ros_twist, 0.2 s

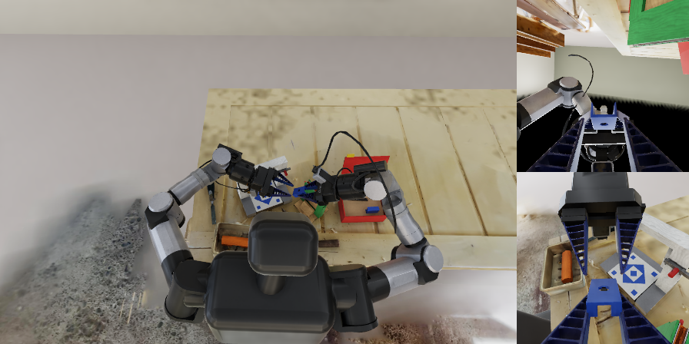R 364 -119 292, 18 83 -53, 96 -26 -9, 29. L 374 -78 286, -27 -92 -30, 96 -25 -9, 44. Camera -134 11 1269, 51 3 -86, 2 -100 -2

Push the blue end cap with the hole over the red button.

right_twist: {linear: {x: 0.000, y: 0.000, z: 0.000}, angular: {x: 0.00, y: 0.00, z: 0.00}}
right_gripper: {position: 0.000}
left_twist: {linear: {x: 0.018, y: 0.068, z: 0.022}, angular: {x: 0.00, y: 0.00, z: 0.00}}
left_gripper: {position: 0.045}
